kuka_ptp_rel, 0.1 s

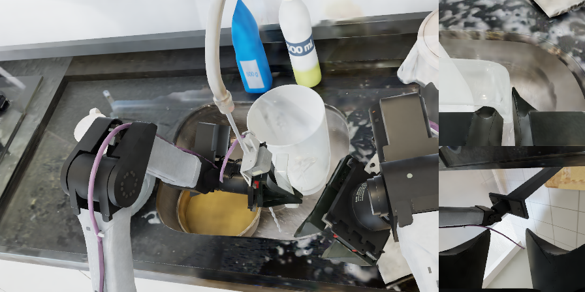R joints 13 60 63 -68 -34 41, 158 -75 235, 22 63 -75, -27 -70 -66, 44. L joints -8 127 56 14 73 54, 355 22 -8, 2 -97 -24, -100 -2 1, 8. Camera -124 -194 847, 53 36 -77, 21 -93 -29

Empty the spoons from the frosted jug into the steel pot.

R: GRIP(44.9)
L: PTP_REL {A1 -0.01, A2 -0.01, A3 0.03, A4 -0.08, A5 -0.02, A6 -0.03}
L: GRIP(0.0)
